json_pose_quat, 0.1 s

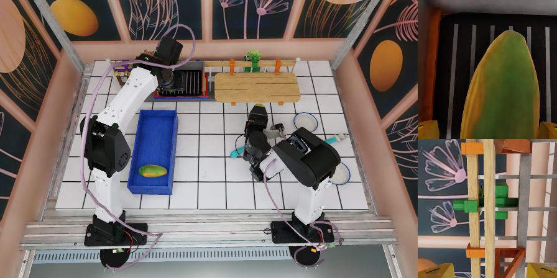R 391 -177 143, 98 -20 4, 4 -1 -100, 44. L 477 131 196, 53 1 -85, 2 -100 0, 56. Camera -164 1 945, 48 0 -88, -1 -100 0
{"right": {"position": [0.391, -0.177, 0.143], "rotation": [0.455, -0.439, 0.538, -0.557], "gripper": 0.044}, "left": {"position": [0.477, 0.131, 0.196], "rotation": [0.000, -0.961, -0.010, -0.277], "gripper": 0.056}}

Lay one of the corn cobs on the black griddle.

{"right": {"position": [0.391, -0.177, 0.144]}, "left": {"position": [0.479, 0.128, 0.200], "rotation": [-0.004, -0.959, -0.010, -0.283], "gripper": 0.057}}
